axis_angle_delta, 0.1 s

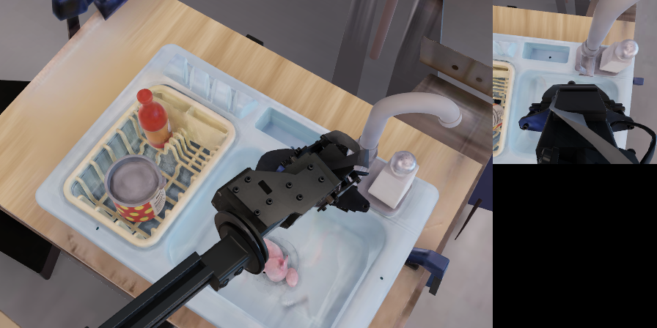R 354 -63 155, 38 6 -92, 13 -99 -1, 34. Camera 110 -136 738, 35 24 -91, 56 -83 0

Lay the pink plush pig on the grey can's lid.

position: -2.5 -0.1 -1.8; rotation: -0.12 0.99 0.07 9.5; gripper: 3.4
